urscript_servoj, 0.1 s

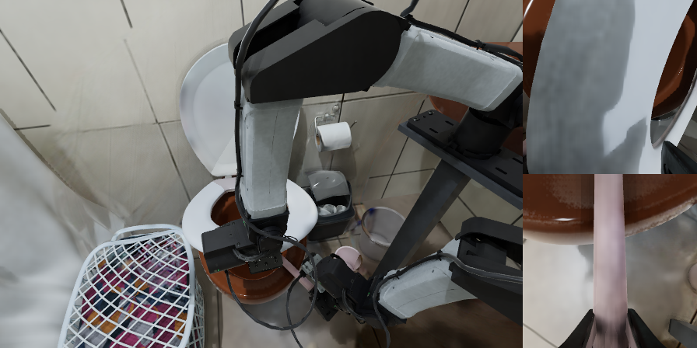R joints 118 207 132 18 9 12, -213 256 394, -11 54 -83, 97 23 1, 20. L joints 167 159 74 -6 28 3, -315 357 568, 13 45 -89, 23 85 46, 64. Camera -438 69 1122, 30 62 -72, 88 -48 -4
servoj([2.0518, 3.6094, 2.3066, 0.3060, 0.1501, 0.2058]) # right
rq_move(204) # right
servoj([2.9167, 2.7792, 1.2888, -0.1067, 0.4826, 0.0493]) # left
rq_move(90) # left

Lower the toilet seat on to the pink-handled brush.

rq_move(255) # right
servoj([2.9487, 2.9132, 1.4124, -0.1238, 0.5543, 0.1380]) # left
rq_move(86) # left
